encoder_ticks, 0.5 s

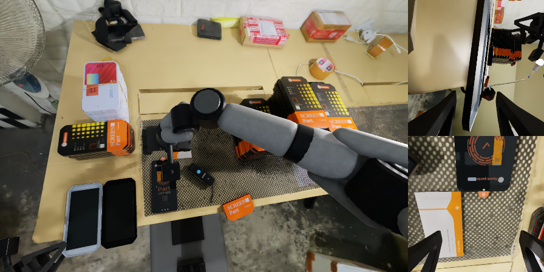R joints -48 14 -66 -78 -50 -36 -65, 417 69 85, 1 13 -99, -4 99 13, 79. L joints 29 90 -23 -86 103 22 -80, 184 353 8, 57 -80 -17, 11 -13 99, 42. Camera 264 40 583, 34 -17 -93, -12 -98 14
1498,2212,1300,1156,1479,1639,1313,79,2380,3070,1783,1074,3225,2298,1135,42

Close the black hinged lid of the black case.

1687,2358,1296,915,1345,1713,1652,85,2380,3070,1783,1074,3225,2298,1135,42
